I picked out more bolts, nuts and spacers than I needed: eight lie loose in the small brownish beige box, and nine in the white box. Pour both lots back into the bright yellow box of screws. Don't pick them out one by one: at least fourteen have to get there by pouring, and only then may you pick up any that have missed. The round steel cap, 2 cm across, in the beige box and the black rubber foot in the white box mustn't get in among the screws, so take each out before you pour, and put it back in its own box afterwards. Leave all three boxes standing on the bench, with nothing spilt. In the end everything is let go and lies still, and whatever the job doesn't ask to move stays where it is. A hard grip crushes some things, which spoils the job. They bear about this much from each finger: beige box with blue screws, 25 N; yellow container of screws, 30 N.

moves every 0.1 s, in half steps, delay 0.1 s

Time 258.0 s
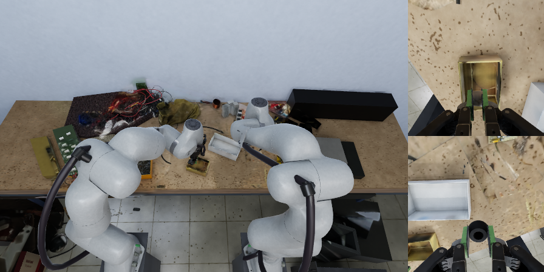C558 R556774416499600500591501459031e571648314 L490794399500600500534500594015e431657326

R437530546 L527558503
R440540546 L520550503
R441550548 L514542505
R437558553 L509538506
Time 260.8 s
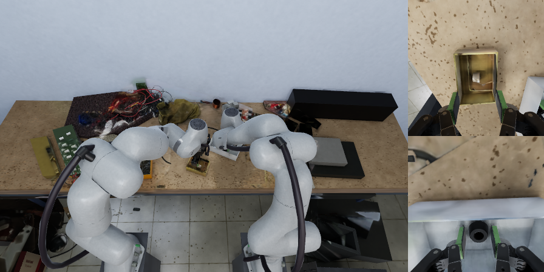C558 R534811430499600498591501459041e565669347 L492788399499600501534499594072e430656324

R503434500 L463456445495504496517
R504408495 L471474457494504499500
R504402485 L480486465494504499500
R504388472 L486492471493504497500
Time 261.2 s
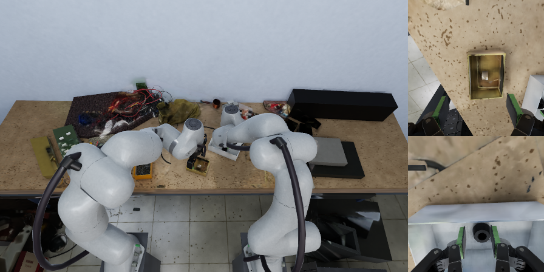C558 R534806433499600500591501458041e565667346 L489784395499600501534499594088e427652318

R504386458 L490492475495502496500
R504390450 L490492475495502496500
R502418449494500505500 L489490481
R505430439495500506540 L489490485
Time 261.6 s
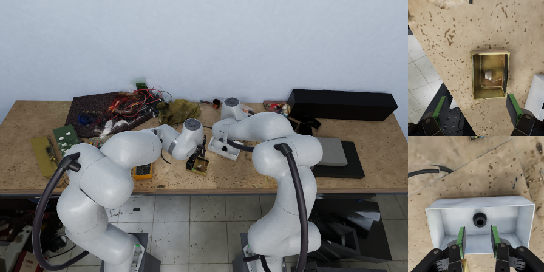C558 R535791433502600501591499458041e566661339 L488784393500600499534501594088e426652317

R506444434493498507540 L493490490
R508448433493498507540 L499494496
R509450434493498507533
R507452438493498507520 L504502502
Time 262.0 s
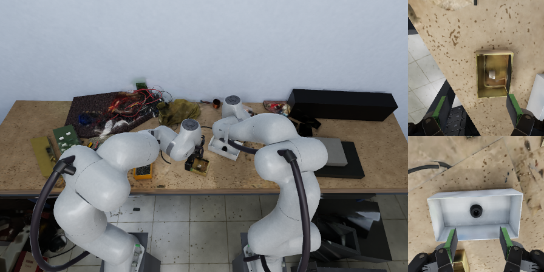C558 R536786430502600501591499458074e566658334 L487783391501600499535501594088e425651315

R504460445493496507508 L502504503
R503464446493496507500 L502504503
R502468449493496507500 L502504503
R504468448493496507500 L502504503
